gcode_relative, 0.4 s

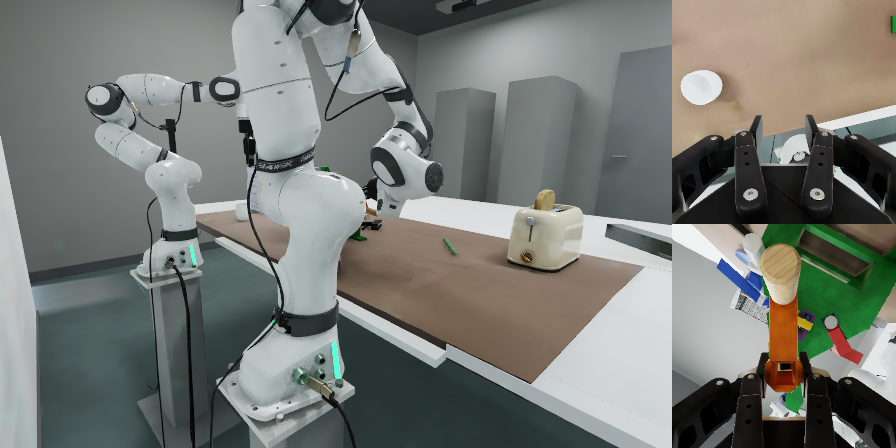R 400 -116 187, 20 95 -22, -88 7 -47, 31. L 283 399 272, 0 1 -100, -27 -96 -1, 44. Camera -346 -914 327, 62 75 -22, 77 -64 0

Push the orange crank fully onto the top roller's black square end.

T1 G91 G1 X3.8 Y0.5 Z1.3 A-0.1 B-5.1 C0.0 S0.2
T2 G91 G1 X0.0 Y0.0 Z0.0 A0.0 B0.0 C0.0 S44.9
